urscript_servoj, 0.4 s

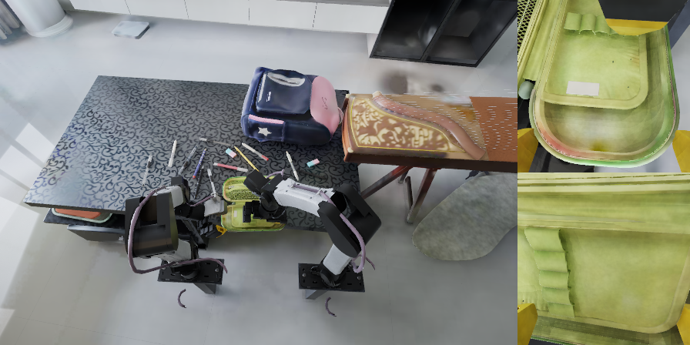R joints 48 94 54 -44 -7 44, 176 2 30, -3 17 -98, 8 -98 -17, 94. L joints 12 82 28 -43 50 98, 178 143 30, 9 -76 -65, -99 -13 2, 86. Camera -175 -9 936, 52 3 -86, 5 -100 -1
servoj([0.8362, 1.6384, 0.9376, -0.7631, -0.1258, 0.7692]) # right
rq_move(0) # right
servoj([0.2170, 1.4382, 0.4848, -0.7470, 0.8678, 1.7117]) # left
rq_move(20) # left

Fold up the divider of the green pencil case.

servoj([0.8472, 1.6623, 0.9722, -0.7751, -0.1357, 0.7424]) # right
rq_move(28) # left
